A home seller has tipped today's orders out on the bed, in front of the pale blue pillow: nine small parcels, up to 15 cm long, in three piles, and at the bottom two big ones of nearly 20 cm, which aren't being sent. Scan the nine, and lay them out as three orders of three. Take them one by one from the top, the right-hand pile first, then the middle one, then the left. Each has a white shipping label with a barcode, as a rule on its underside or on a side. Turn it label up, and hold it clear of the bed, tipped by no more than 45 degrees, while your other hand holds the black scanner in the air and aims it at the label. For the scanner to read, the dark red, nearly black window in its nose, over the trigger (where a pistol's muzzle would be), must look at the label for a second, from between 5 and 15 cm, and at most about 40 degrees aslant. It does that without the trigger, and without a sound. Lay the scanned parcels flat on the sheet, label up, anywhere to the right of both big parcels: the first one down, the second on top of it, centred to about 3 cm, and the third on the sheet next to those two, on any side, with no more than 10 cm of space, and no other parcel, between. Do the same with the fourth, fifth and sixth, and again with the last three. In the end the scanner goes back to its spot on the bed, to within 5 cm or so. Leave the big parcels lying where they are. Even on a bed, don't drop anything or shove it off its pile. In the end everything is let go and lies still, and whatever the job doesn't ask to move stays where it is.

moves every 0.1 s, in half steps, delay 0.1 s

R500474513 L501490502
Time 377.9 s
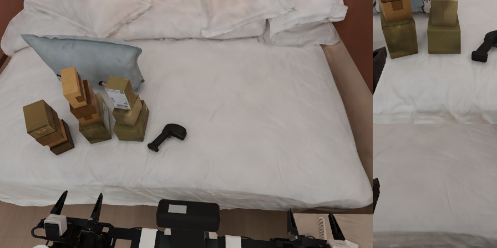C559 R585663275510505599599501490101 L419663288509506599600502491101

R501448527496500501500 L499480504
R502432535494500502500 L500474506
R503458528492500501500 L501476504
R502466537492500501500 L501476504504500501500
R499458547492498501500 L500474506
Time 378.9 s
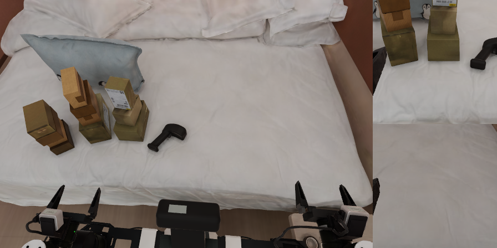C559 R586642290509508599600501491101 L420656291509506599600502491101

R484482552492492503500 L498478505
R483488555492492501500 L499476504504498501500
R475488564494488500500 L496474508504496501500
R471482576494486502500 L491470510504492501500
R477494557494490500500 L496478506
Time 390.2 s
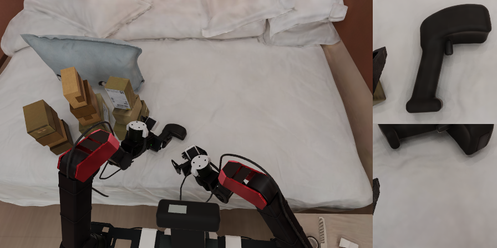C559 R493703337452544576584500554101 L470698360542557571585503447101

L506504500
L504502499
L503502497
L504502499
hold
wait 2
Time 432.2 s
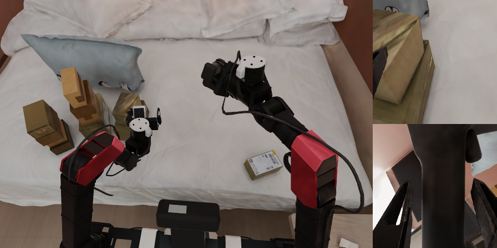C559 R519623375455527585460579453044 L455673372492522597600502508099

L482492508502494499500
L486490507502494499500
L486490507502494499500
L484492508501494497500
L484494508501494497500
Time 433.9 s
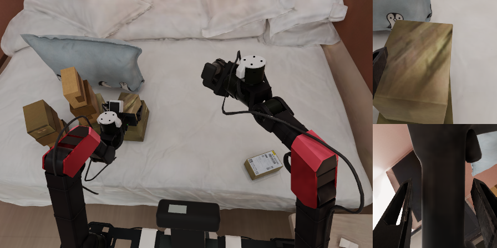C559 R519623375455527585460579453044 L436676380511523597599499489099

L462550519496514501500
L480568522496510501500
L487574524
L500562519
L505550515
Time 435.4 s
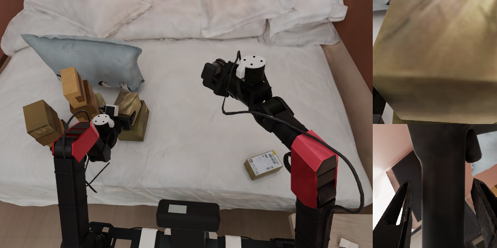C559 R519623375455527585460579453044 L429691384516530594599498483081

L493458456472482486490
L494462451469482485490
L492464452469482485490
L493460454470482487490
L493456456472480486490
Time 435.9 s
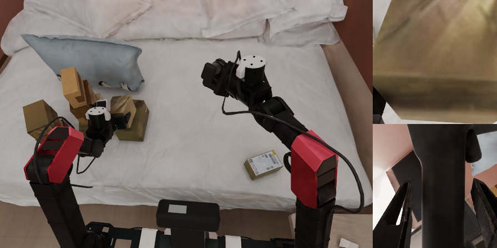C559 R519623375455527585460579453044 L427684374508550586599485500081

L493456456472480486490
L497470473485490493490
L498484494
hold
hold
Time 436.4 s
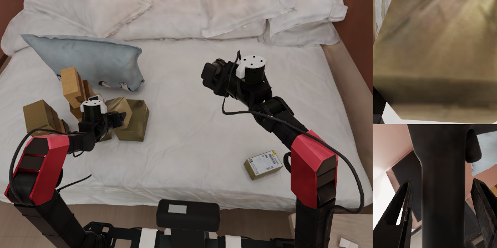C559 R519623375455527585460579453044 L426676367503564577596478515081

hold
hold
L524504483483498495490
L546508469469496490490
L564502465466498488490
L563498468468498488490
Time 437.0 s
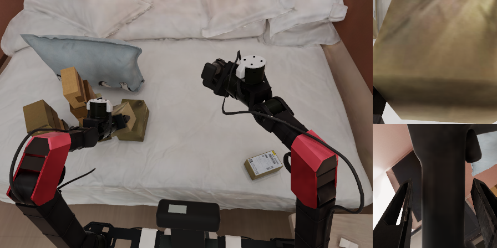C559 R519623375455527585460579453044 L431679362504575566595476521081

L560502466468498488490
L558508467466498486490
L557514468466494488490
L552516472469490490490
L550522474469488490490
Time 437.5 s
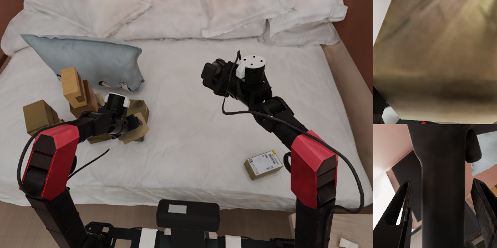C559 R519623375455527585460579453044 L445681353510590543590473534080

L547528475469484490490
L541536477471480491490
L538540476472478493490
L536542475473478495490
L536542477472478493490
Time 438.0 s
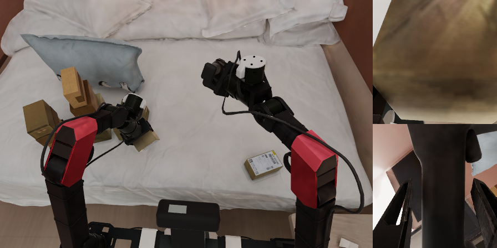C559 R519623375455527585460579453044 L455689347513597521579477556080

L536542477472478493490
L535542477471476495490
L536542477470478493490
L536542477472478493490
L533542478475476494490
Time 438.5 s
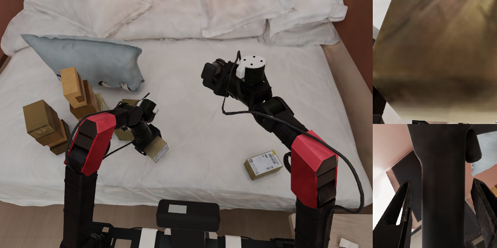C559 R519623375455527585460579453044 L463699341517599500564489576080

L533540478475478494490
L526540483480484496490
L519540487484490497490
L510540492493496498490
L504540499
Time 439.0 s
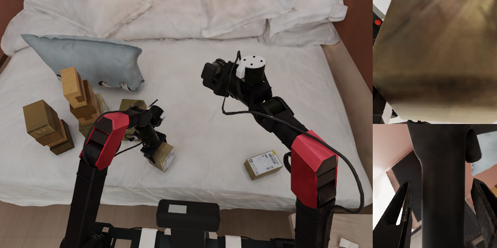C559 R519623375455527585460579453044 L469708337522597486551501586080

L501526496498500501521
L498510494498500501521
L499502498498500501517
hold
hold
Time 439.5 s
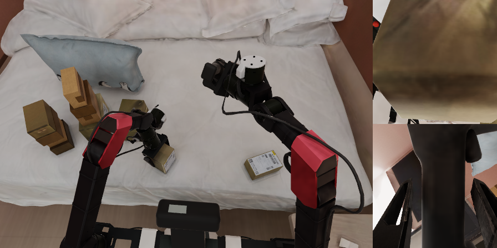C559 R519623375455527585460579453044 L470712337522596486551501586099

hold
hold
L504480494506500513500
L508460493515500524500
L519444493521504529500
L520440497521504529500
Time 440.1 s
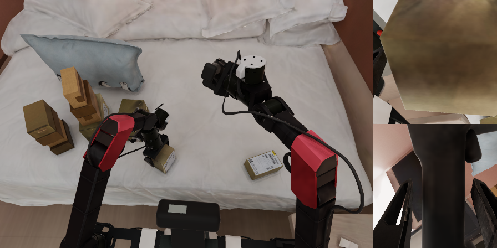C559 R519623375455527585460579453044 L470708336510599491550503587099

L519452493518506528500
L519460493517508526500
L520468491516512528500
L523474492514514529500
L522486490511516526500
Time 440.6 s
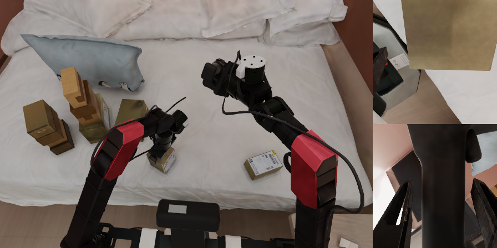C559 R519623375455527585460579453044 L473697335484598507555503584099

L518492492507516521500
L514494493506512517500
L513494495508512516500
L514494493508512516500
L514494493506512517500
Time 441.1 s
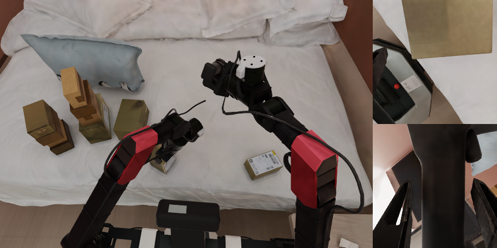C559 R519623375455527585460579453044 L476695333468593517563508577099

L511496496505508513500
L508500497502504506500
hold
hold
hold
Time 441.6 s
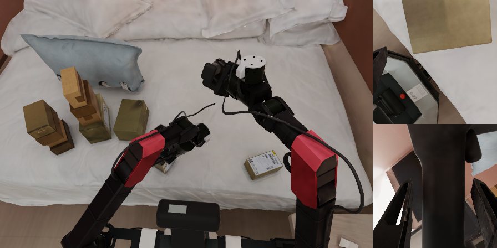C559 R519623375455527585460579453044 L478694332463590520566511574099

L501500502482544510500
L500500500465586521500
L500500500459598523500
L500502500459598523500
L500502500459598523500
L498500501460598524500
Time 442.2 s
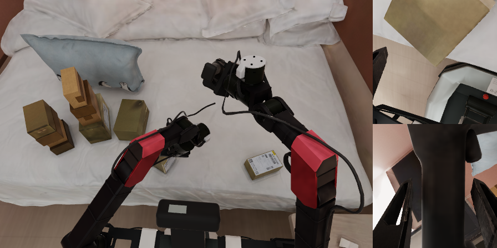C559 R519623375455527585460579453044 L478694332463590520592539498099

L498500501460600524500
L500502500459600523500
L501502502459598523500
L501502502459598523500
L500500500459598523500
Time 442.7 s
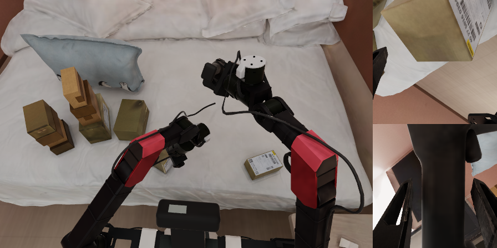C559 R519623375455527585460579453044 L478694332462590520538535415099

L500502500460600524500
L500502500460598524500
L500502500459598523500
L500502500477556512500
L500502500495512504500
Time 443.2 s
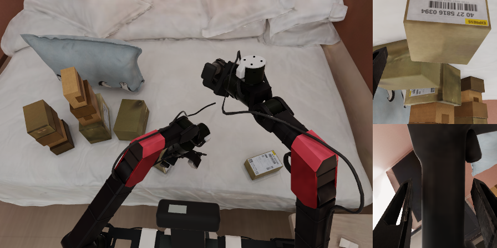C559 R519623375455527585460579453044 L478694332462590520452500412099

hold
hold
L485524512502502499500
L469548521501504497500
L464550517
L462556518
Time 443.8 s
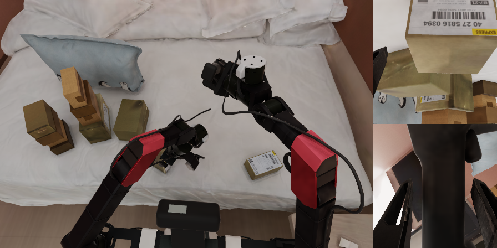C559 R519623375455527585460579453044 L476700335464591522447500415099

L468562517
L478544510
L480534505
L484534508
L487524506501502502460
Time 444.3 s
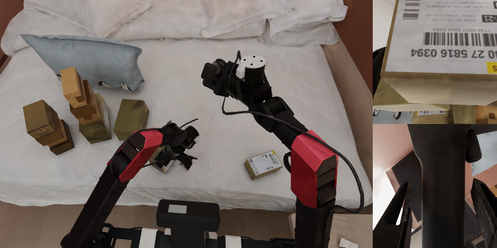C559 R519623375455527585460579453044 L471710338464591522448500415099

L491512503501500502460
L496504501500500500460
L498504501500500500460
L498504501500500500460
L498504501500500500460
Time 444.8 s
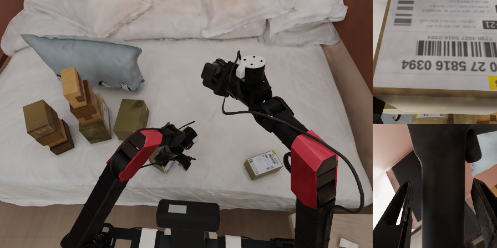C559 R519623375455527585460579453044 L469712338464591522448500415081

L501480504501498497490
L504458505500496494490
L513456514504488482490
L526462525509482470490
L529472528510478467490
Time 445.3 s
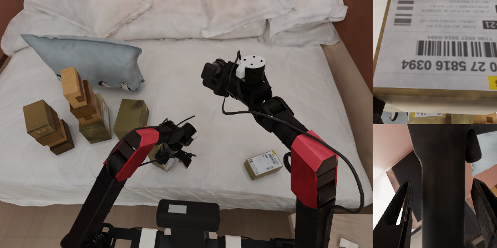C559 R519623375455527585460579453044 L470708338467592521450502413081

L527478529510478467490
L527476529510480467490
L526474527510478467490
L526476525510478467490
L526480525508478468490
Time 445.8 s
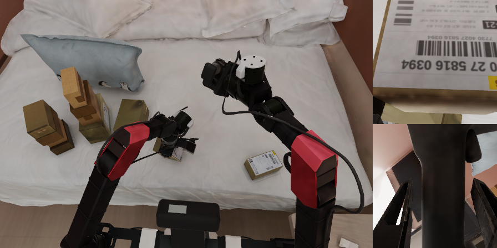C559 R519623375455527585460579453044 L479703346493597525473522406081

L523480524508478468490
L524478526508480468490
L524476526508480468490
L524476526510478467490
L525478523510478467490
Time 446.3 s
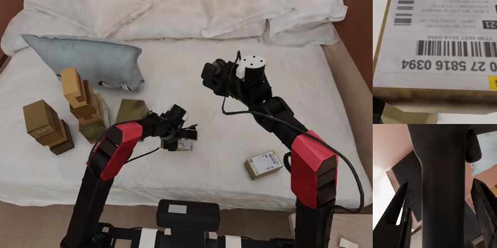C559 R519623375455527585460579453044 L486699352515594532498532405081

L524480521508480468490
L525478523508480468490
L524478526508480468490
L524478526508480468490
L523478524508480468490
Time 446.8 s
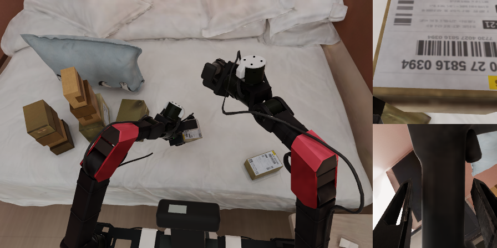C559 R519623375455527585460579453044 L492695358534584542526535410081

L525478523508480468490
L525478523508480468490
L527478522508480468490
L526478521508480468490
L527480522508480468490
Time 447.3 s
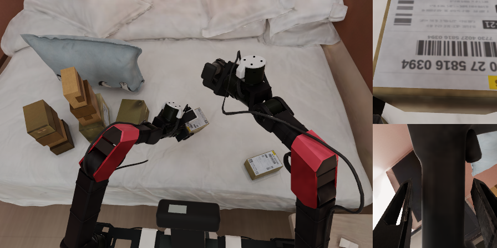C559 R519623375455527585460579453044 L498691365546569555552530420081

L527482522508482468490
L526486519507484472490
L524488513505486477490
L521488512504488480490
L513490506504494488490
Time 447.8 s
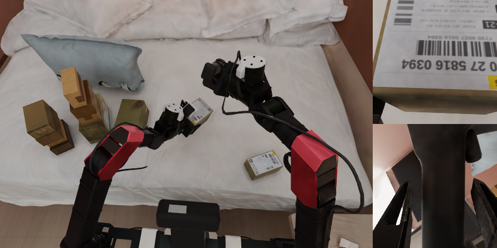C559 R519623375455527585460579453044 L504687370552554567570519431081

L510492505503494490490
L511492507502492489490
L515488507504494486490
L515490507504494486490
L513490508504492486490
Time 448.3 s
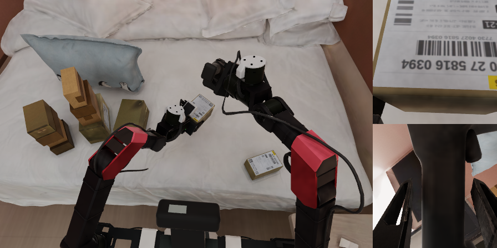C559 R519623375455527585460579453044 L506685372552547571575514435081

L510492503501496491490
L506496498
L504496499
L504496499
L504494499
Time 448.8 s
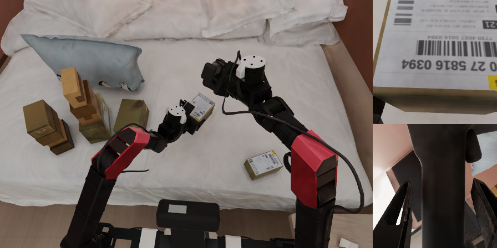C559 R519623375455527585460579453044 L507685373552544573578510438081

L504494499
L503496497
hold
hold
hold
hold
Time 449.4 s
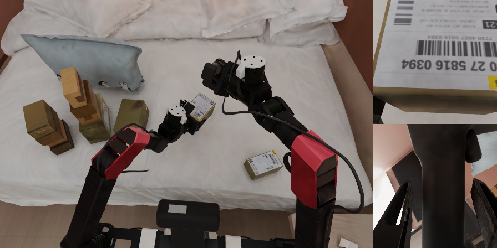C559 R519623375455527585460579453044 L507685373553543573578510438081

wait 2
L524504485500506500490
L550508468499512498490
L566510458497516499490
L568512459497516499490
L565512463497514499490
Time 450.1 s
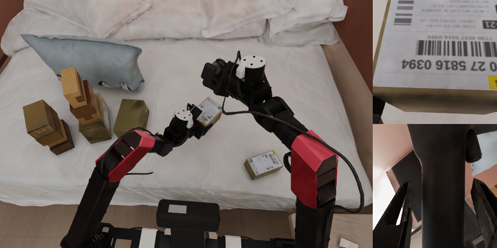C559 R519623375455527585460579453044 L516685367558544569573509432081

L565510461499514498490
L566512458497516499490
L567512460497516499490
L563510463499516498490
L565510461499516498490
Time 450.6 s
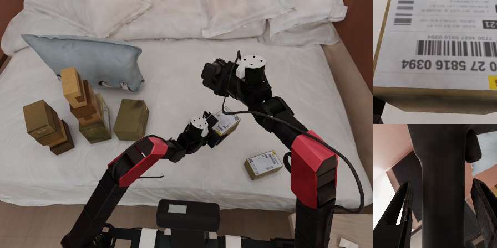C559 R519623375455527585460579453044 L532688357567544560564507424081

L565512461497516499490
L565510461497516499490
L565510461497514499490
L565510461499514496490
L567508460499516496490
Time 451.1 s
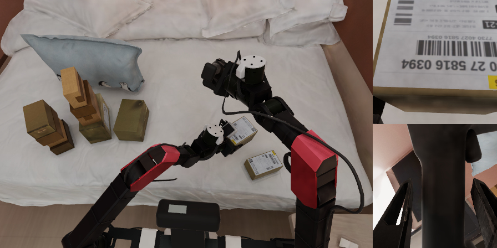C559 R519623375455527585460579453044 L547690348574544550554504416081

L565512461497516499490
L565510461497516499490
L565508461499514498490
L567510460499514498490
L567512460499516496490
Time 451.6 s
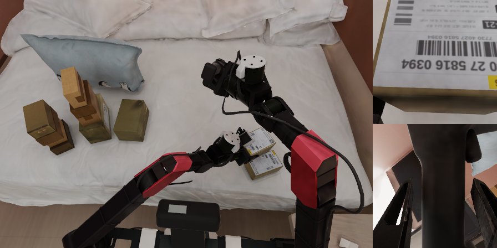C559 R519623375455527585460579453044 L562692338581544539543502410081

L562512464499514496490
L549530477499510498490
L540548488499508498490
L525556498
L511556501
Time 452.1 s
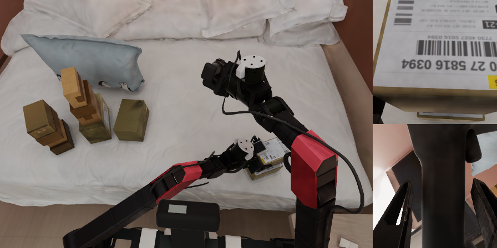C559 R519623375455527585460579453044 L575699331585543531534500406081

L503532503501500502517
L501506504502500499517
L499504503500500500514
L499504503
L497506503
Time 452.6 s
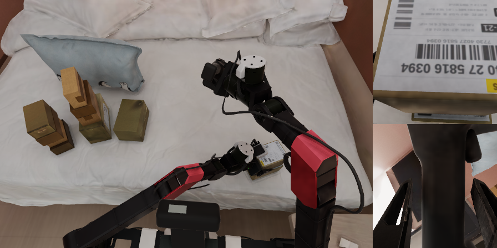C559 R519623375455527585460579453044 L576704331585543530534500406097

L497506503
L499504503
L490458495
L478412493
L463384498502496499500
L454384503503494497500
L466442501
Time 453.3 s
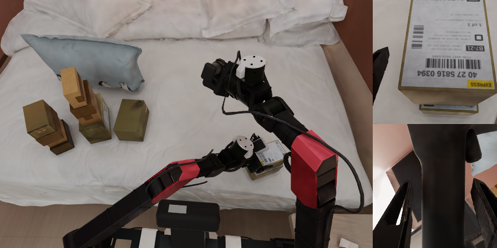C559 R519623375455527585460579453044 L571688330585543531534500406097

L485492501
L494520502
L496518501
L497508503
L497506503
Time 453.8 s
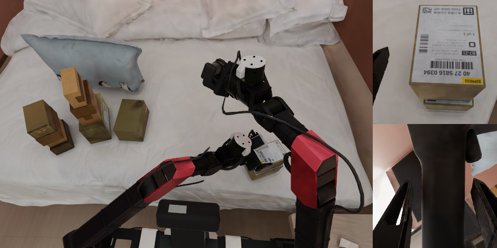C559 R519623375455527585460579453044 L569684330585542532535500406097

L497502503
hold
hold
L473490507500494500500
L446478515502490499500
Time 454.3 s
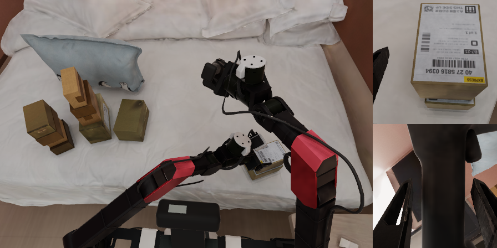C559 R519623375455527585460579453044 L568684330584543532536500407097

L437466520501488497500
L434462523503488497500
L431472520501488497500
L426480519501486497500
L452488514501490497500
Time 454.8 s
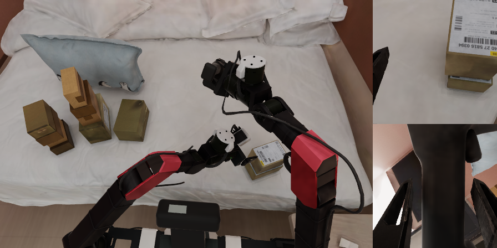C559 R519623375455527585460579453044 L552679335581542541545501411097

L453486512502492499500
L444480515502490499500
L430480518500488500500
L453478518501490497500
L455480516501490497500
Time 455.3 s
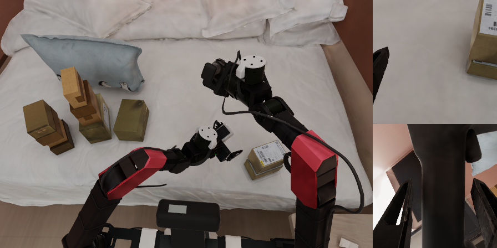C559 R519623375455527585460579453044 L540676338577542548552502415097

L444482515503488497500
L430480518501488497500
L451480517501492497500
L453480516501490497500
L445480517503488497500
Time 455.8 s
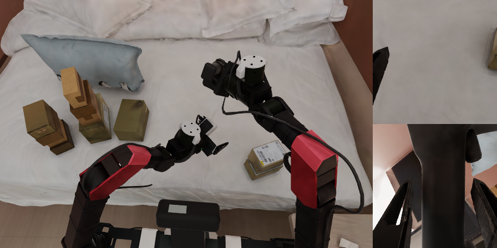C559 R519623375455527585460579453044 L525672344572540556561503420097

L432480517501488497500
L451480517501490497500
L453480516501490497500
L445478517503490497500
L430480518501488497500
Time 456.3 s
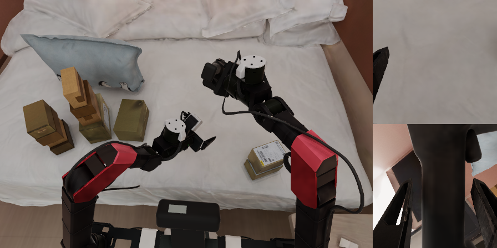C559 R519623375455527585460579453044 L514668347568539562567503425097

L451480517503490497500
L456480513503492497500
L444480515504490499500
L430478518502486499500
L452478514503490497500
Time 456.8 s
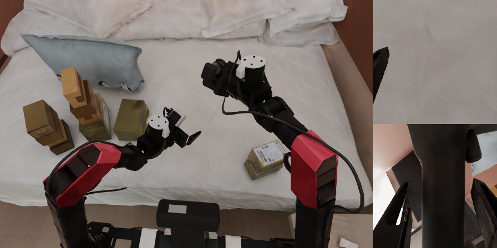C559 R519623375455527585460579453044 L498665351561538569574503433097

L455482511503490497500
L441482514504486499500
L429480516504484499500
L451478513506488498500
L453482512506488498500
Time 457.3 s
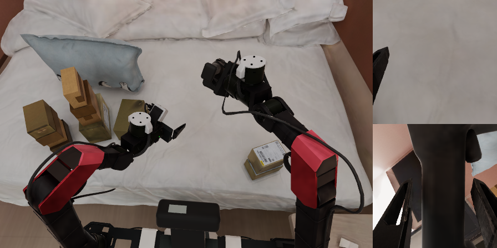C559 R519623375455527585460579453044 L486661354554536576580504441097

L441480512506484498500
L427478515506480498500
L453478510505488496500
L454482507505488496500
L440480510508482497500
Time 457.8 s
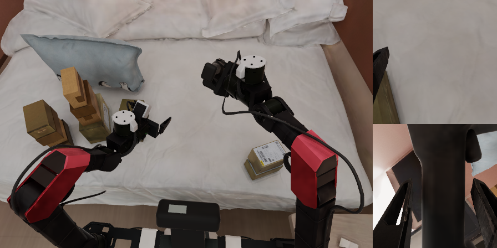C559 R519623375455527585460579453044 L471657357544533584588505452097

L426478513508476497500
L452480508506486498500
L454482507506486498500
L440480510508482497500
L425476511509478497500
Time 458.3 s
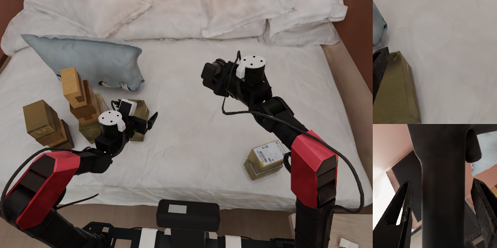C559 R519623375455527585460579453044 L458654360531529590594506466097

L451482506508486497500
L454484507506486498500
L440480510506480498500
L424474512509476497500
L454480507508486497500
